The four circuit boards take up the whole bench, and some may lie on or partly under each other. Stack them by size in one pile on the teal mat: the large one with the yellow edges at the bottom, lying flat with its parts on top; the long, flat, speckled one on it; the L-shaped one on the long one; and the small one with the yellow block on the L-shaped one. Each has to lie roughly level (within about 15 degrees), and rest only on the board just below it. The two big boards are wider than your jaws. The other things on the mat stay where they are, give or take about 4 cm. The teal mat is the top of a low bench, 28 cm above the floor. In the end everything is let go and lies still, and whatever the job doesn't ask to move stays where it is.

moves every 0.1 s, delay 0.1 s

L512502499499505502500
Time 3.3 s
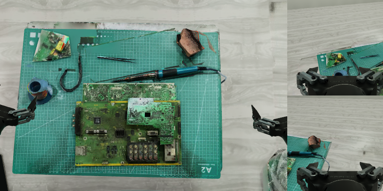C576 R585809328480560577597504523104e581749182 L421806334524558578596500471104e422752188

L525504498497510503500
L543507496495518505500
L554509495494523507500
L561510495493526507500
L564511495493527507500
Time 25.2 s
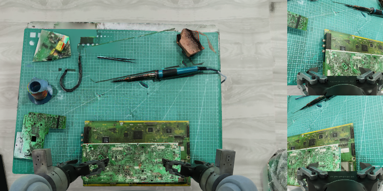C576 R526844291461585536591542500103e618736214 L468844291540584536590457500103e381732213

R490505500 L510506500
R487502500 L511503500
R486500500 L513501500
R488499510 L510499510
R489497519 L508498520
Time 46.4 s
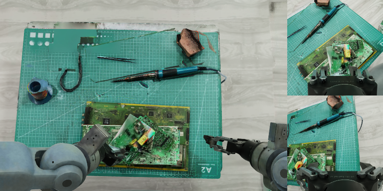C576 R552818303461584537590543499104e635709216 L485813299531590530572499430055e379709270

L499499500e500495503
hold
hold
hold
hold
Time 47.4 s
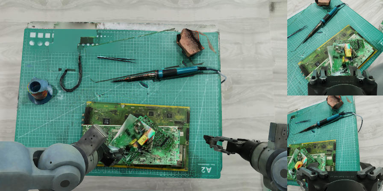C576 R552818303461584537590543499104e635709216 L484813299531590531571499430055e379707271

hold
hold
hold
hold
hold
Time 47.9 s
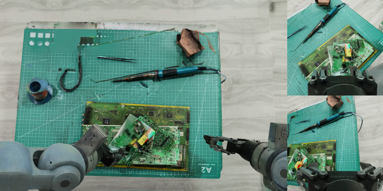C576 R552818303461584537590543499104e635709216 L484813299531590531571500430055e379707271

done
